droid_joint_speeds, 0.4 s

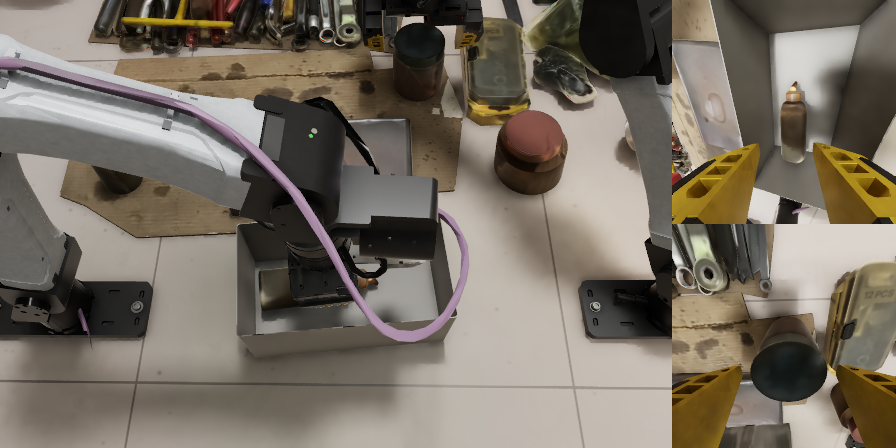R joints 40 128 117 -76 3 40, 346 -79 96, 7 -2 -100, 0 -100 2, 94. L joints -94 101 81 -69 -14 -11, 20 35 113, 25 -3 -97, -96 -12 -24, 54. Camera -258 -6 707, 47 5 -88, 2 -100 -5

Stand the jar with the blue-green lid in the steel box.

[0.00, 0.00, 0.01, 0.00, 0.00, 0.00, 0.00, 0.25, -0.50, -0.38, -0.01, 0.09, 0.26, 0.43]
